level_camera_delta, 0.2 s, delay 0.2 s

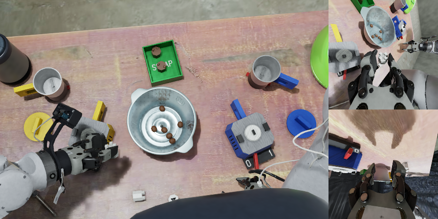R 178 1019 18, -33 91 27, -57 3 -82, 45. L -129 907 110, 73 59 35, 69 -63 -36, 26. Camera 1082, 0 98 22, 100 0 0

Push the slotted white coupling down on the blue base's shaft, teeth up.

R438497497498479494501 L462501518533514501474
